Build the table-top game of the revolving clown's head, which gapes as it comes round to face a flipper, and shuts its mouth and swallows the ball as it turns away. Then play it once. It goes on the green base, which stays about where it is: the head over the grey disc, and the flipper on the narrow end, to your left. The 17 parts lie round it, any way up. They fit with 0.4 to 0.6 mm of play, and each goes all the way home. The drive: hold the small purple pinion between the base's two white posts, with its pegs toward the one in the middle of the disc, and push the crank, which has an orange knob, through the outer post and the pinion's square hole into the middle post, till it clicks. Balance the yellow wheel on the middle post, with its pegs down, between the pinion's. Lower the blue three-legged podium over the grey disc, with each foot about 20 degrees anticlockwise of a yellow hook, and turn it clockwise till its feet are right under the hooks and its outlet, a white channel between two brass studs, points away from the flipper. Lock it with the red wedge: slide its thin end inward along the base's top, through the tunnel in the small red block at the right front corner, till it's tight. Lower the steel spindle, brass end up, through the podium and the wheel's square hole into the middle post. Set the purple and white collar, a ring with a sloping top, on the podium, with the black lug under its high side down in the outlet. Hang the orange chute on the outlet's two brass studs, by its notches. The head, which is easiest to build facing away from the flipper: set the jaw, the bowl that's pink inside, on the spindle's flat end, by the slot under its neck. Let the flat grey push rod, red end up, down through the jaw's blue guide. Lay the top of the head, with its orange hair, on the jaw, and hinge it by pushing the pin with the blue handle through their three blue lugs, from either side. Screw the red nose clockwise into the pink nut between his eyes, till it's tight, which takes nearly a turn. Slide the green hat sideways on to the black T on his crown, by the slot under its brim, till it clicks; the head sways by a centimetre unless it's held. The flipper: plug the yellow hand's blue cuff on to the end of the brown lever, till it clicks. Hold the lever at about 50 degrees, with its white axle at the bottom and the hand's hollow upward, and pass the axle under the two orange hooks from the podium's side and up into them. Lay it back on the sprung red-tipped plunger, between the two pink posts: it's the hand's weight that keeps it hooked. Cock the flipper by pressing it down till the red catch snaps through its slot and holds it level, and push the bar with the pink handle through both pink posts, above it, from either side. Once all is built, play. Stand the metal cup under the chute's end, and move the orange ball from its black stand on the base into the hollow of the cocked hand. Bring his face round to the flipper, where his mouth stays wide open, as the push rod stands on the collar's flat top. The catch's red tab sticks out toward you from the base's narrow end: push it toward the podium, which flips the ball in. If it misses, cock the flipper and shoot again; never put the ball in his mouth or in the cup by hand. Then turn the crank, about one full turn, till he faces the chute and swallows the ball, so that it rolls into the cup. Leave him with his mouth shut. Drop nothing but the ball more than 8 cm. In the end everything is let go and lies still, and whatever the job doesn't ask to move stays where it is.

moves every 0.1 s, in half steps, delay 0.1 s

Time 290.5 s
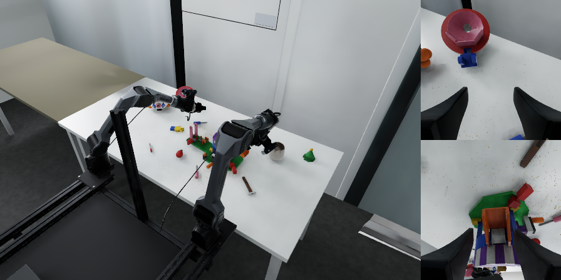C539 R538704490470590531426498432053 L471718596504558581600501495062

L455518559510484499500
L462514548508486499500
L472510537506488501500
L478508532506492501500
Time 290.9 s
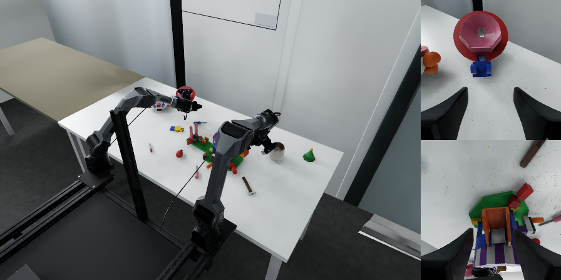C539 R538704490470590531426498432053 L466721603499556583600499501062

L483508528504494502500
L485508526504494502500
L485508524504494502500
L487510523
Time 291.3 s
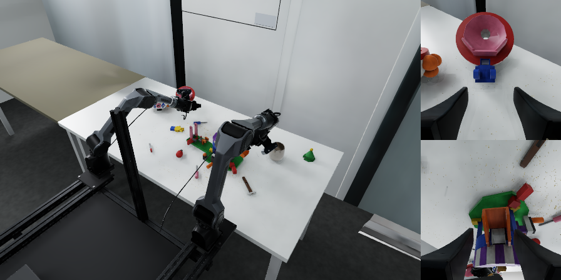C539 R538704490470590531426498432053 L465722607498555584600499503062

L485510522
L485510522
L488506519
L492502513
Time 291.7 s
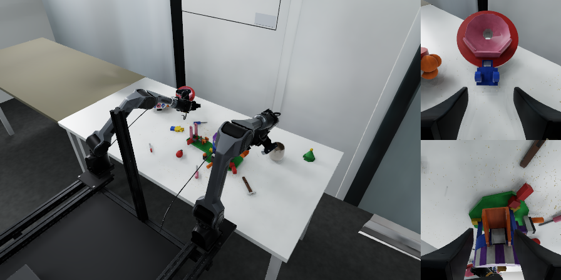C539 R538704490470590531426498432053 L463723609497554584600498505062

L495500509
L495500507
L495502507
L495502507
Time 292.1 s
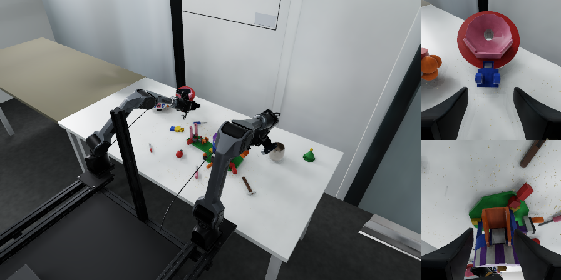C539 R538704490470590531426498432053 L464723609497554584600498505062

L495500505
L494500503
L496500504
hold
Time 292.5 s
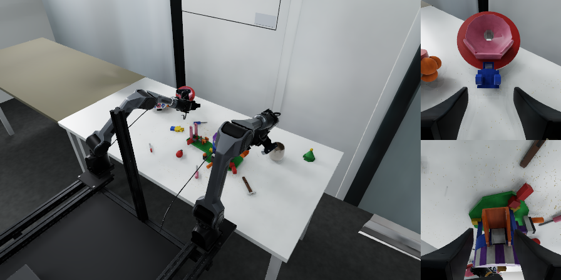C539 R538704490470590531426498432053 L463724610496554584600499505062

hold
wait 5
L496508514
L493516525
L493518529
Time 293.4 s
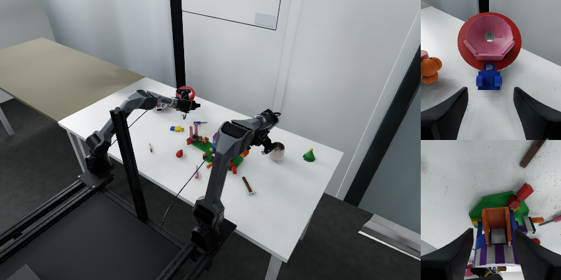C539 R538704490470590531426498432053 L462724612495553584600500506062

L497518528
L503516523
L506514517
L507514513
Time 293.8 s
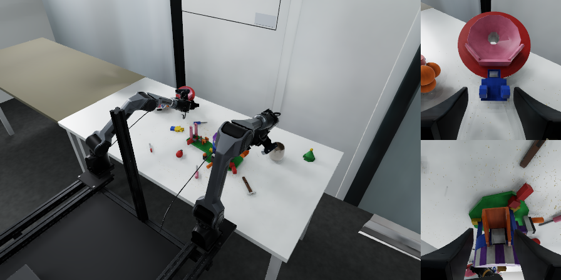C539 R538704490470590531426498432053 L461727617494552585600501506062

L507512507
L507512507
L507512509
L507514511
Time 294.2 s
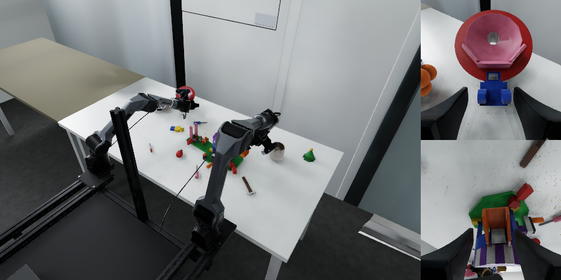C539 R538704490470590531426498432053 L461728619494552585600501506062

L505512509
L506508503496502496463
L506506499496502496463
L508504497496502496479
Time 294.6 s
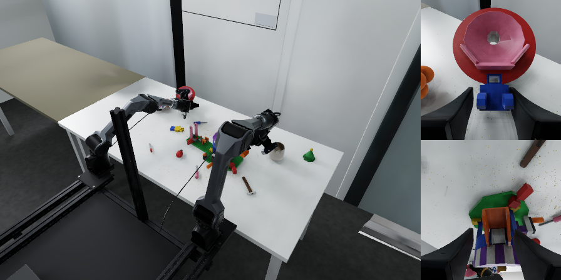C539 R538704490470590531426498432053 L461729620494553585600502506038

L506504497496500496488
L506504497496500496488
L506504497498502498488
L506506497
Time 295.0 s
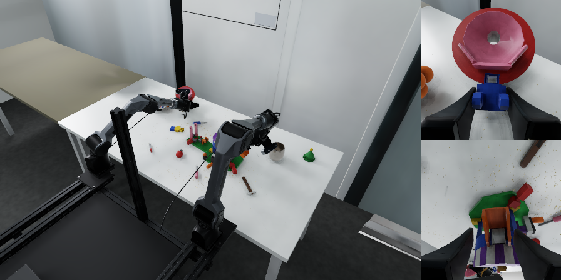C539 R538704490470590531426498432053 L461729620494553584600501506039

L506504497
L504504498
L502504498
L502504498
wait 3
R494476497503494494500 L504476496
R488454497503490488500 L505448493498502502490
R477432493507480479500 L509414473491508511490
R469422492509474473500 L515380455488516517490
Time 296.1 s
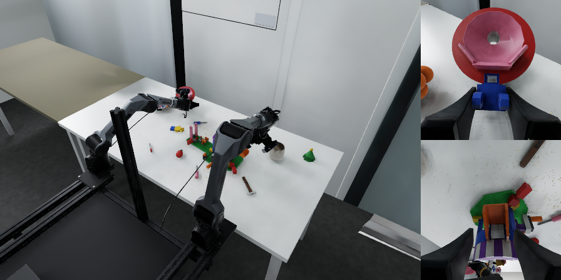C539 R537698489474591532429504430053 L461728618495557582600503504039

R463420492510468467500 L519358440487524523490
R461424489510466465500 L522344432489528525490
R459430485510466465500 L520350428489532523490
R460434481510468465500 L517364423487534523490
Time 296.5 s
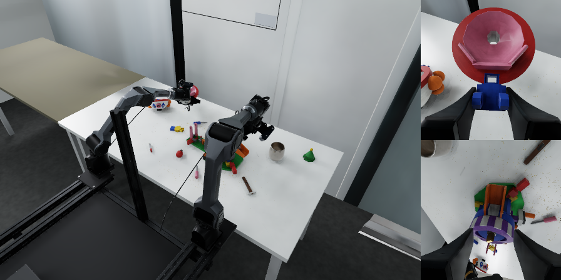C539 R531684487486593535444522420053 L465712607500567574598515486039

R462446481510470467500 L515384425488534519490
R466454482508470469500 L512398429488532517490
R475470487505476476500 L510414445493526509490
R479474490505476474500 L510416445495528507490
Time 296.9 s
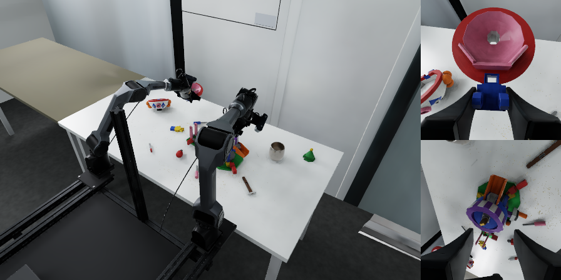C539 R525675484495593538462533414053 L468701594505575566591523466039

R477476489505474472500 L511414439495532507490
R481482492505478476500 L510420449497526506490
R479482493505476474500 L515416443498530504490
R479482493505472470500 L515416437498534502490
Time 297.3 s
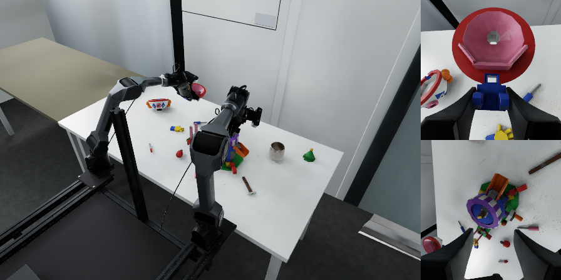C539 R522671481502592539476539411053 L469695585511580559583525451039

R482486496505476474500 L512424449500528500490
R482486496505474474462 L513424443500532500490
R481486494505472470462 L513422437498536498490
R484490496505478476477 L510430449500528498490
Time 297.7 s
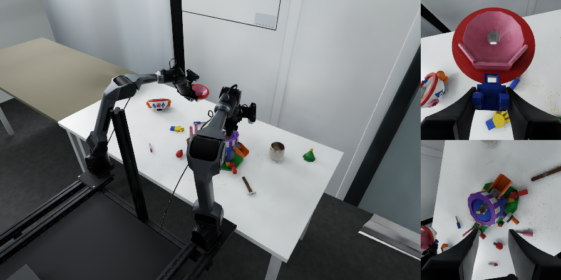C539 R519668479510590542494543410019 L471690575518584552572525435039

R484490496505474474500 L515430443500532496490
R480490496505470470500 L516428433500536496490
R486492498505476476500 L512436449500530496490
R484490500505474474500 L513434441501534494490
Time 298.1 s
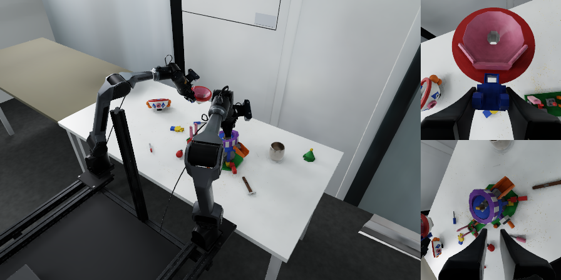C539 R516667477515588545512544411016 L473685565525586544558523422039

R482490500505472470500 L514434433501538494490
R478490499506466464500 L515432421501544494490
R476490499506462464500 L518432416501548492490
R476490499506462464500 L516434413501550490490
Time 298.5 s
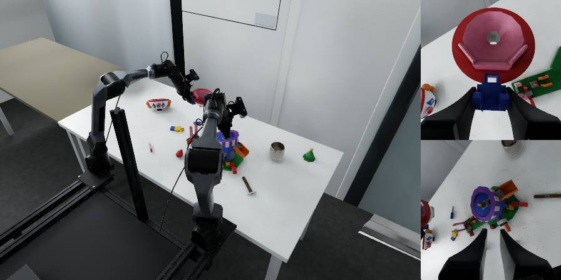C539 R513665476522584550533542415016 L474681554533588534538521410039

R476492501506462464500 L514436415501550490490
R474492501506462462500 L514440415501550488490
R473492503506462462500 L514444415501550488490
R471492503506460464500 L514448413502548486490
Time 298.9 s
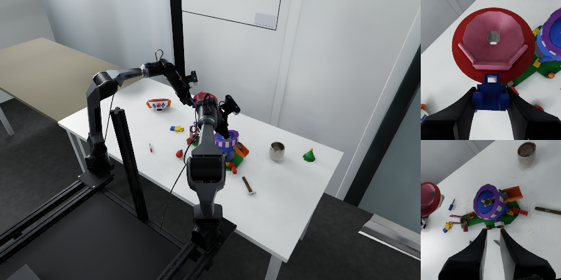C539 R509664475526578557556536425016 L476677540542588521512518402039

R471492505506460464500 L514450413502548486490
R469492504508460465500 L512452413502548484490
R467492504508460465500 L512456413502550482490
R465492506508460465500 L512460413502550482490
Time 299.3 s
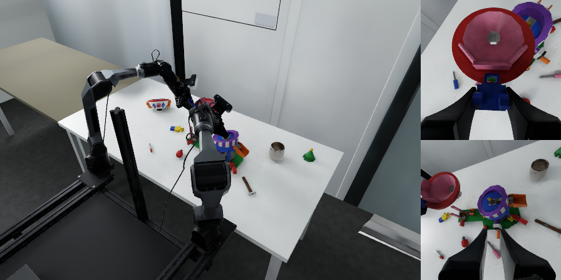C539 R505663474528571564575526439016 L477675527548587507486516402039

R465492506508460465500 L514464415500550480490
R463494506510460465500 L516470415500548480490
R461494506510460467500 L516474415498548480490
R459494505510460467500 L516484415499546478490
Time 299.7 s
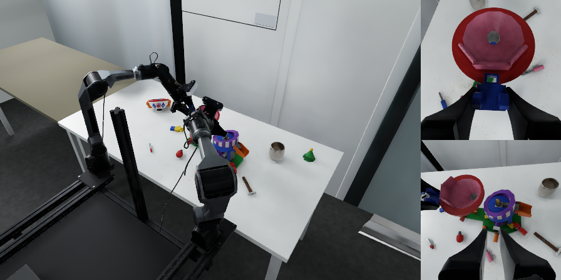C539 R500662474526564572589513457016 L478676513552585491460515410039

R459492505512458467500 L518490417497546477490
R457494507512458467500 L516490429497538477490
R453496507512458467500 L517488442498532480490
R451498506512458467500 L515480461498518484490
